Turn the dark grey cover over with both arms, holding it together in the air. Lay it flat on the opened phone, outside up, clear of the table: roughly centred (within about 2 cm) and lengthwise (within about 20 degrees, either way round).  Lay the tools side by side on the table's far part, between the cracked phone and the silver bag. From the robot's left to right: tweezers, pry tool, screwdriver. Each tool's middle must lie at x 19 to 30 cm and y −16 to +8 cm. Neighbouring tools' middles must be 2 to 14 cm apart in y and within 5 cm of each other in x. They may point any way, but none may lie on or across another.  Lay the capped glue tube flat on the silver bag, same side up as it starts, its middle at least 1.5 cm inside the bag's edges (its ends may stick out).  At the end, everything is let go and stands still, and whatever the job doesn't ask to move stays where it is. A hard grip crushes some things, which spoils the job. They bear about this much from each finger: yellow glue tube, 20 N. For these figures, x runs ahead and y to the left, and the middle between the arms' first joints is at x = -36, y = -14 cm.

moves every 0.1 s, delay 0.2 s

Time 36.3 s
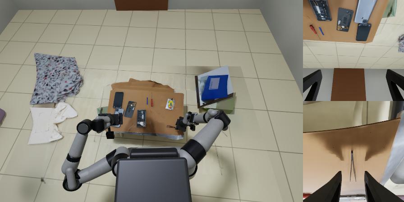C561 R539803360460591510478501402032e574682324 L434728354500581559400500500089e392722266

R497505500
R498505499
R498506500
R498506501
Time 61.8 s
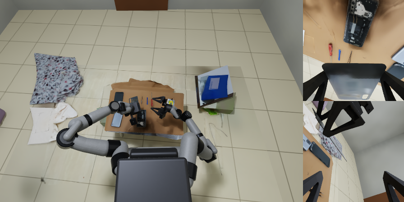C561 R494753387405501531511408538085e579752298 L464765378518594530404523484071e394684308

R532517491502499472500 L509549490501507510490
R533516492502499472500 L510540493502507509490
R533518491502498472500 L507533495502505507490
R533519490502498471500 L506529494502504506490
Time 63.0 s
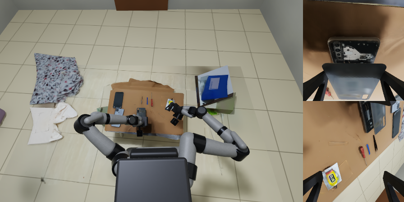C561 R525769378442576529431435532085e602713294 L470797371500594533400500501071e407691328

hold
hold
hold
hold
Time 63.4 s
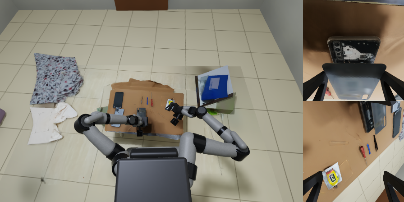C561 R525769378442576529431435532085e602712294 L470797372500594534400500502071e408691328

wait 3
L500506500
L500511500
L500513497
L500512495
L499511497499499499490e507499506
L498510498e507498507
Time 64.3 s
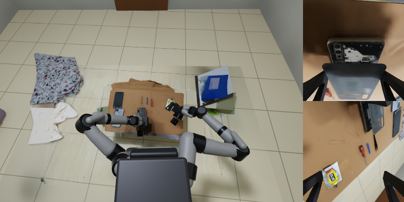C561 R525769378442576529431435532085e602712294 L471800372501594535400500502071e409693329

L498508497
L499504500
L499505500
L499507499
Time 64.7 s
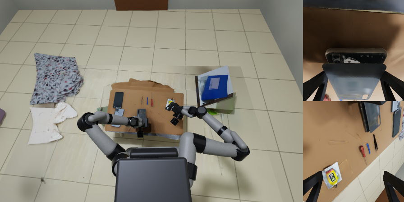C561 R525769378442576529431435532085e602712294 L471803372501594534400501502071e410693331

L499507497
L499505497499500500514
L499503498499500500512
L498502498499500500509
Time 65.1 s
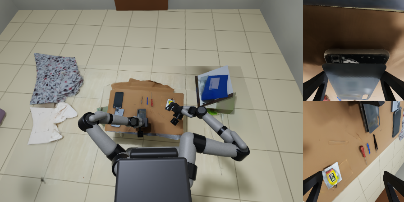C561 R525769378442576529431435532085e602712294 L471804372502594535400501501073e411694331

L498502497
L498502497
L500501498
hold
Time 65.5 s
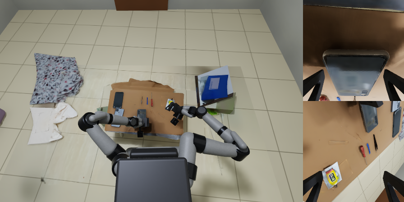C561 R525769378442576529431435532085e602712294 L470804373502594535400501501082e411694331

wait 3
L500495499
L500488499
L499478498
L496469501
L485461500
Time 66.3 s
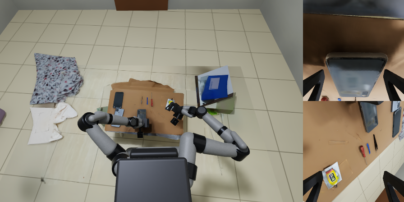C561 R525769378442576529431435532085e602712294 L470802370502595533400501502082e409692329

L475457498
L460461499
L452467501503498499500
L448478496501497498500
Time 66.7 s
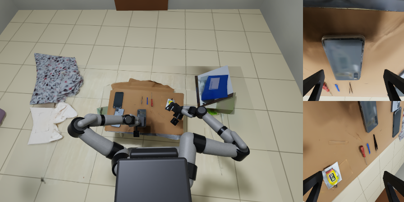C561 R525769378442576529431435532085e602712294 L462786370501594534400500505082e399692314

L452479497501497498500
L462480501502498499500
L469482505503497499500
L483490503
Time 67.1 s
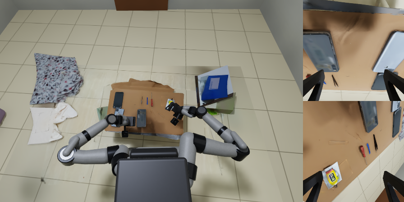C561 R525769378442576529431435532085e602712294 L444780366503595532400502503082e387709290

L493494503
L499497502
L499498502
L499498502
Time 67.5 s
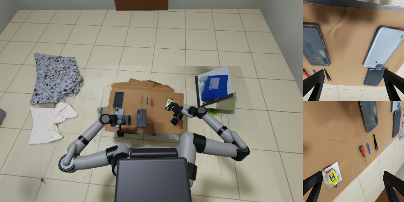C561 R525769378442576529431435532085e602712294 L440778367503594533400502502082e387715284

L498497503
L499498502
L499498501
L500500501
L500500500
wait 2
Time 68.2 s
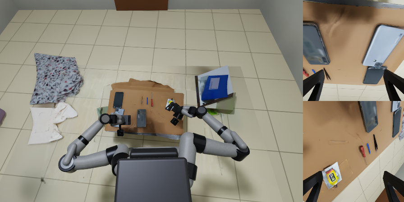C561 R525769378442576529431435532085e602712294 L440778367502594534400502502082e387715284

hold
hold
hold
hold
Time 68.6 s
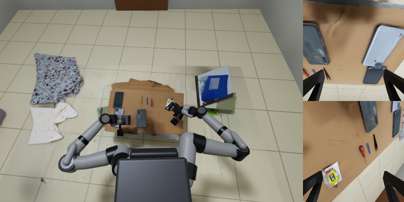C561 R525769378442576529431435532085e602712294 L440778367502594534400502502082e387715284

hold
hold
hold
hold
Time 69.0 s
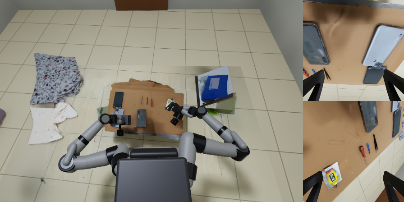C561 R525769378442576529431435532085e602712294 L440778367502594534400502502082e387715284

hold
hold
hold
hold
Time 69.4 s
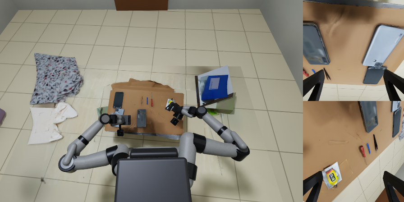C561 R525769378442576529431435532085e602712294 L440778367502594534400502502082e387715284

done
